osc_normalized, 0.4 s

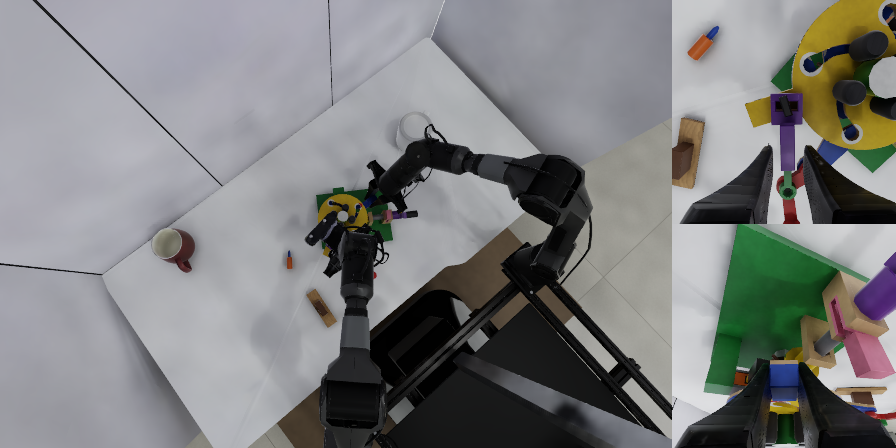R 374 -92 88, 8 50 -86, -99 13 -1, 18. L 316 56 128, 14 2 -99, 18 -98 0, 22. Camera 240 140 1022, 15 -12 -98, -63 -78 0

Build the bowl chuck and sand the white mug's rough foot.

[0.000, 0.000, 0.000, 0.000, 0.000, 0.000, 0.85, 0.375, 0.262, -0.059, -0.027, -0.352, -0.217, 0.44]
